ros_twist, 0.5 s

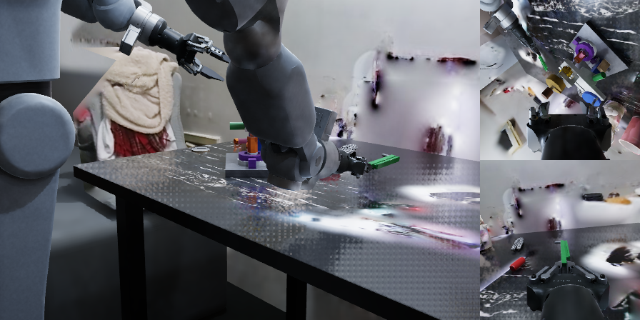R 612 -334 49, 95 18 -25, 15 -98 -13, 11. L 494 4 239, 69 -53 -48, 17 77 -61, 66. Camera -278 -1018 304, 61 76 -22, 78 -62 0

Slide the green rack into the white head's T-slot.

right_twist: {linear: {x: -0.076, y: 0.055, z: 0.047}, angular: {x: 0.63, y: 0.11, z: 0.29}}
right_gripper: {position: 0.000}
left_twist: {linear: {x: 0.000, y: 0.000, z: 0.000}, angular: {x: 0.00, y: 0.00, z: 0.00}}
left_gripper: {position: 0.066}
